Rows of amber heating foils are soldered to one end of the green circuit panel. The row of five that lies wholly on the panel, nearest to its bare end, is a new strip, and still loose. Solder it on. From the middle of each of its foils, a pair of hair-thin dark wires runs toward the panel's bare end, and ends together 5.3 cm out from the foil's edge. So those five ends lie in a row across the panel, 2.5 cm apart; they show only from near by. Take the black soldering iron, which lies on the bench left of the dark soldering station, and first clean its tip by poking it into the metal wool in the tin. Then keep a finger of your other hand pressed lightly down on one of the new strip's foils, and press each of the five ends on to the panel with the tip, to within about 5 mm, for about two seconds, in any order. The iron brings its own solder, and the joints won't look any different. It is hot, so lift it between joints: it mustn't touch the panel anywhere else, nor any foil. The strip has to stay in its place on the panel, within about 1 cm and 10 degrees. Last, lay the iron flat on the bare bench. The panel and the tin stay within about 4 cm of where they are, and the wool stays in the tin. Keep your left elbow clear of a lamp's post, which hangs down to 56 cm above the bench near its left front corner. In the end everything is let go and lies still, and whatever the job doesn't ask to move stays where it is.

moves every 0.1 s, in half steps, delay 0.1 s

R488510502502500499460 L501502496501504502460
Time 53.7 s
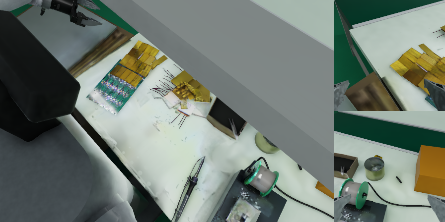C565 R577608237532558575592500461082e485580157 L437643410578559517524497403083e364578330

R477522506504498499460 L501504491501508502460
R449546511508498499471 L503510478501518504460
R427562517512498498490 L502516470502524506460
R412570520513500500500 L501518466503528508463
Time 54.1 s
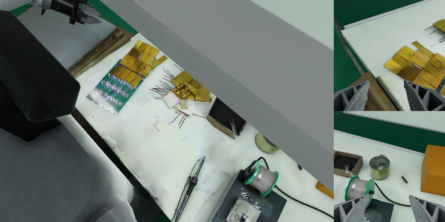C565 R570614239531555578593500463041e478581159 L438644407579560511515498401030e364577331

R408572521511500502500 L502518463501530510479
R404572523510502503500 L502518463501530510500
R404572523507502502500 L505518465503530508500
R405572525507504502500 L503518465503528508500
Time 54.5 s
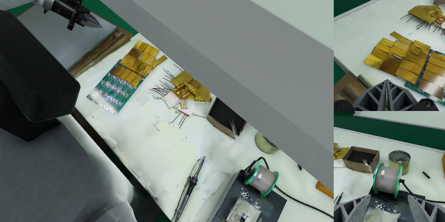C565 R549630245531549582593501464040e459581167 L439648398576565494491501400000e367575335

R407572524505504502500 L502518463501528508500
R409574525503506503500 L502518463501530508500
R414576526501506504500 L502518463503530508500
R417582524499508504500 L502518463503530508500
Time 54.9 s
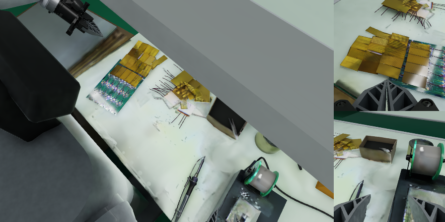C565 R533643249532547582593501463040e447579175 L440650392570568481473501404000e369573339

R421586523499508503500 L501518461501530508500
R434586523497510503500 L505516465501528508500
R446586521495510504500 L503516467503526508500
R464570517497508503500 L503512472502522506500
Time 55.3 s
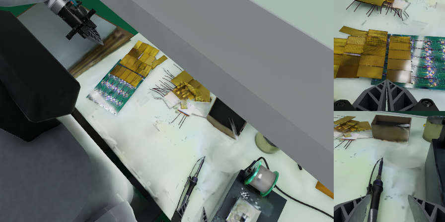C565 R519661253536550579591500459040e439579184 L440654385562572469454501411000e372571343

R475560513497506503500e502520506 L502510476499518504500
R486540509e510512492 L501508485501512504500
R488524508498502501500 L499506490501508504500
R497512503 L500502494
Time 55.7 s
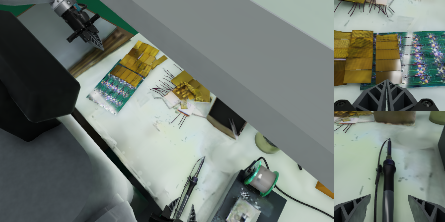C565 R514671255538553576589500455040e439583186 L441655381556574463445500416000e373570345

R499504503e505502496
hold
hold
hold
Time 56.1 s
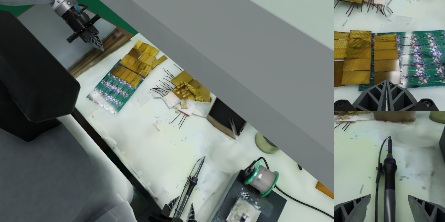C565 R514672256539553576589500455040e439583185 L441656380555574463444500417000e373570345

hold
R500504500
R501506502
R501506504500498500500
R504506505e511508488
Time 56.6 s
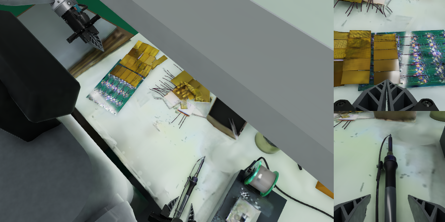C565 R514673256538553576589500455040e439583185 L440656380555575463444500417000e373570344

R503506503
R501506504
R504506505
R504506505502498499500
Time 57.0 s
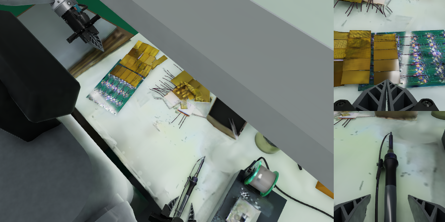C565 R514674256538553576589500455040e441584184 L440656380555575463444500417000e373570344

R503506503
R501506504
R503504503
R503504501
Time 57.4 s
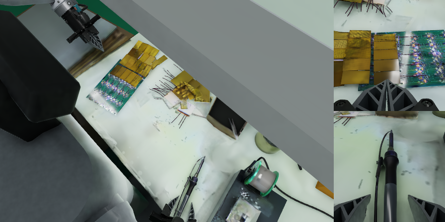C565 R514676256537553576590501456040e441586184 L440656380555575463444500417000e373570344

R503506501
R503506501
R503504503
R503504503
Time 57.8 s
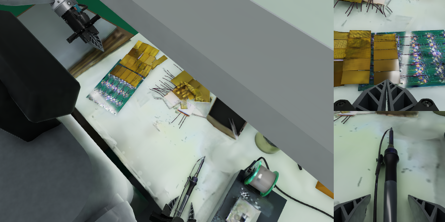C565 R514677256537553576590501456040e442587184 L440656380555575463444500417000e373570344

R503504501
R503504501
R503504501
R501506502
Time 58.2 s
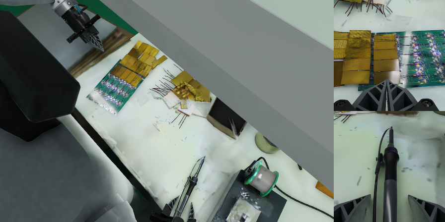C565 R514678257537553577590501456040e442588184 L440656380555575463444500417000e373570344

R500500500
hold
hold
hold
R500500500500500500460
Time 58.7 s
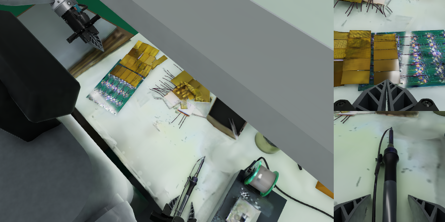C565 R514678257537552577590501456040e442588184 L440656380555575463444500417000e373570344

R500500500500500500460
R500498500500500500475
R500498500500500500487
R500500500500500500487
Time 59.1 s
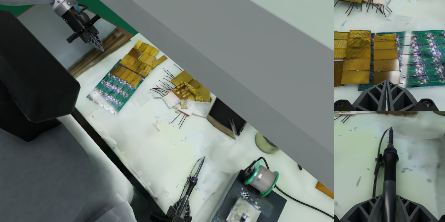C565 R514678257537553577590501456014e442587184 L440656380555575463444500417000e373570344

R501500502500500500487
hold
R497484499499496498490
R494468496498492494490
R512432485494480489490
R530408477490470484490
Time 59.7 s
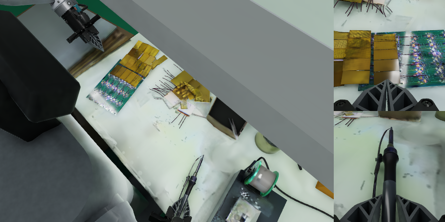C565 R514673256535553577592498460014e443585182 L440656380555575463444500417000e373570344

R559400482487464481490
R574408489487462481490
R589412507486460477490
R593418518484458478490
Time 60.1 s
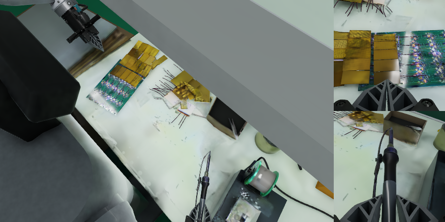C565 R528653252521558579598484486014e455580170 L440656380555575463444500417000e373570344

R586422529484462478490
R577432533484466478490
R552452527490474484490
R534468520494482487490
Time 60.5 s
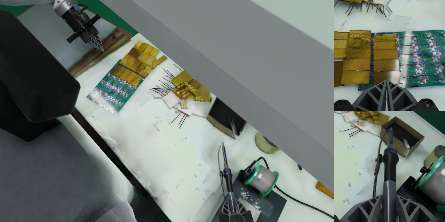C565 R541642257511564576596474508014e472585162 L440656380555575463444500417000e373570344

R518486509496492495490
R508492506
R503496501
R503496501
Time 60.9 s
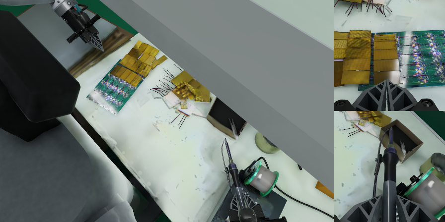C565 R544640258508565575595471514014e480586160 L440656380555575463444500417000e373570344

hold
hold
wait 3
R509488497500498506490
R516476492500498513490
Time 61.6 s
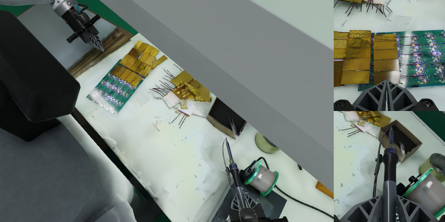C565 R544638258506565576595474515014e482587160 L440656380555575463444500417000e373570344

R536462494494506519490
R544452499490516527490
R541456515487524524490
R533470522484530520490
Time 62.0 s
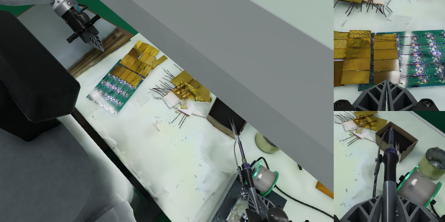C565 R550632257502569572599490506014e491588159 L440656380555575463444500417000e373570344

R523480528483532519490
R521486531483534519490
R513490531486528515490
R511490530491522510490e573430491
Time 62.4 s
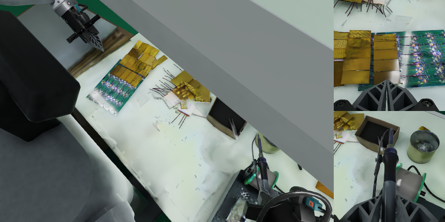C565 R555628262508578562598506481014e504590160 L440656380555575463444500417000e373570344

R507502519489518510490
R502510512485518512490
R503510514485520512490e567436511
R504510518485520512490
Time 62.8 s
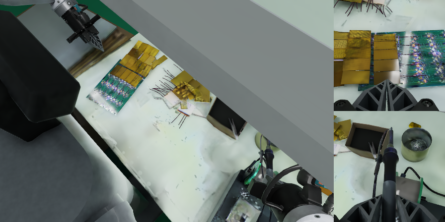C565 R557627267511582556592512464014e517578160 L440656380555575463444500417000e373570344

R503510522486522513490
R509506526488524515490
R513506531487528517490e581460544
R514508535486534520490e587460555
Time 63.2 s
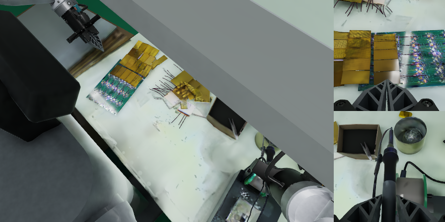C565 R558628271510588546582519446014e531572166 L440656380555575463444500417000e373570344

R513516538484534520490
R514516540483532523490
R517514543484528522490
R521512543483526519490
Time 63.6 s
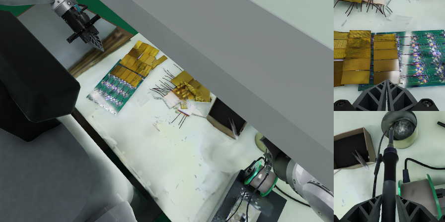C565 R561630279505594535561524425014e547566178 L440656380555575463444500417000e373570344

R524510534482518515490
R525508529483512512490
R522504520487506506490
R517502513492500503490
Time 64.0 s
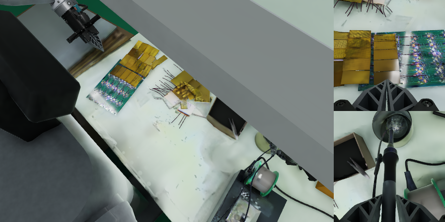C565 R566632285498597523548521415014e556563191 L440656380555575463444500417000e373570344

R508502506
R504502501
hold
hold
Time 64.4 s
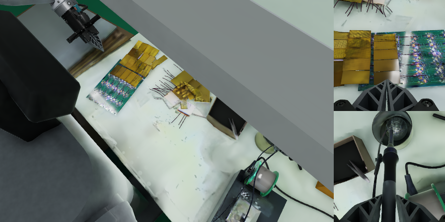C565 R567632286498598521549520415014e558563194 L440656380555575463444500417000e373570344

R502510499
R504518501
R504534505
R505544507
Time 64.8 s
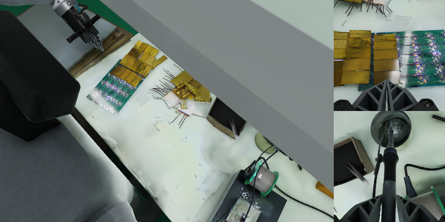C565 R568634287498598521549520415014e559563195 L440656380555575463444500417000e373570344

R502546506
R501542504
R501530502
R500520500
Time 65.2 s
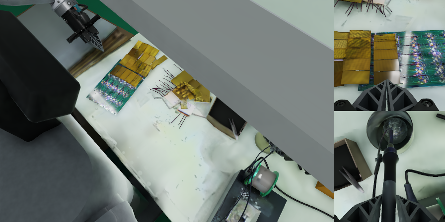C565 R569642288498598521549519415014e560564197 L440656380555575463444500417000e373570344

R498510501
R497506499
R497504499
R497504499
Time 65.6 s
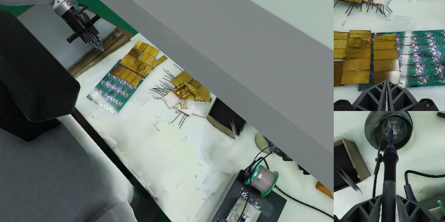C565 R569643288498598521548519415014e560564198 L440656380555575463444500417000e373570344

R497504499
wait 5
R501502502
R503506501
R503508501
R502506499
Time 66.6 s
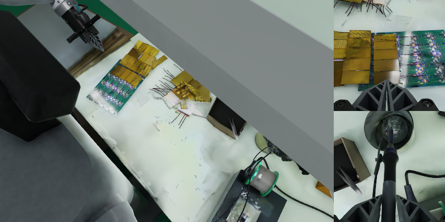C565 R569644288498598521548520415014e560565198 L440656380555575463444500417000e373570344

R501506502
R503506501
R503508501
R503506501
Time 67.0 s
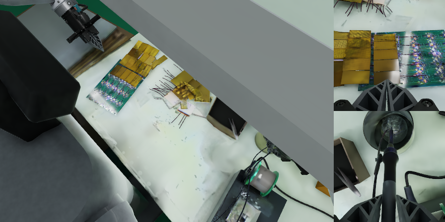C565 R569645288498598521548520415014e560565198 L440656380555575463444500417000e373570344

R503506501
R503506501
R503508501
R503508501
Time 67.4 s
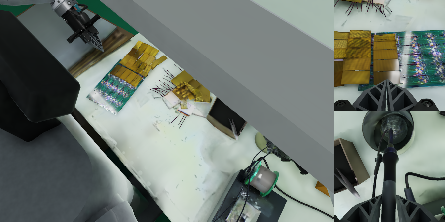C565 R570646289498598521549520415014e560565199 L440656380555575463444500417000e373570344

R500500500
R500500500
hold
hold
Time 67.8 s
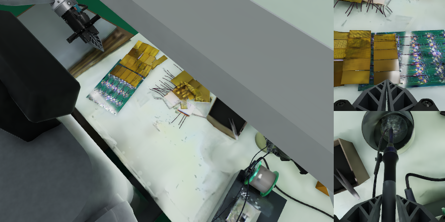C565 R570646289498598521548520415014e560565199 L440656380555575463444500417000e373570345

hold
R502502499
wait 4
R497486497 L500502500
R494472494 L502504499
R484438491506500498490 L507508495
R477412493511498496490 L510510492499502498500
R445420513522498497490 L511512488
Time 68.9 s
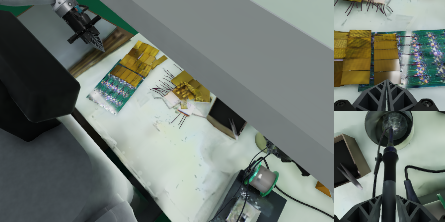C565 R567640287497598521548520415014e559564196 L441656380555575463444500417000e374569345

R418442531529500498490 L509514490
R396464536524496502490 L509514490500502500500
R395474539516496503490 L511514490
R392484542510494505490 L511514488498504501500
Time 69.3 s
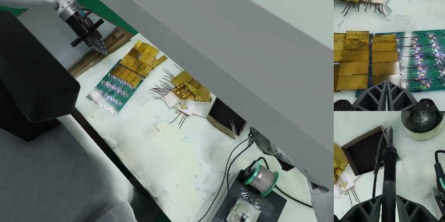C565 R551630292497593536548533419014e556564191 L443659378555574462443500418000e375569346

R388488543506492506490 L511514488
R386492544503492508490 L511514490
R384496545503490508490 L509514490500502500500
R384500543501488508490 L511514490
